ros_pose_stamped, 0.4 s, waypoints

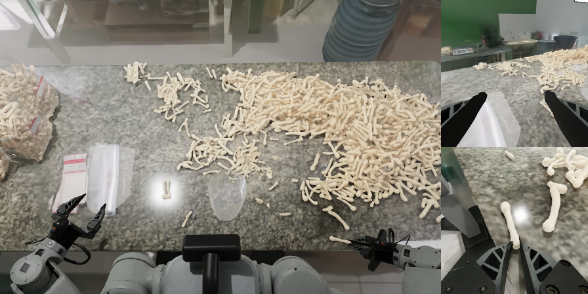R 151 -490 12, 35 61 -71, 87 -49 0, 13. L 257 399 226, 88 -39 -26, -41 -91 -3, 82. Camera -23 -37 1195, 44 2 -90, 0 -100 -2
right_pose: {position: {x: 0.1512, y: -0.4905, z: 0.0117}, orientation: {x: -0.797, y: -0.468, z: -0.329, w: 0.192}}
right_gripper: {position: 0.0128}
left_pose: {position: {x: 0.2568, y: 0.3992, z: 0.2261}, orientation: {x: 0.775, y: -0.175, z: 0.596, w: 0.118}}
left_gripper: {position: 0.0822}

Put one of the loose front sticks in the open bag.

right_pose: {position: {x: 0.1588, y: -0.4717, z: 0.0642}, orientation: {x: -0.829, y: -0.414, z: -0.337, w: 0.168}}
right_gripper: {position: 0.0104}
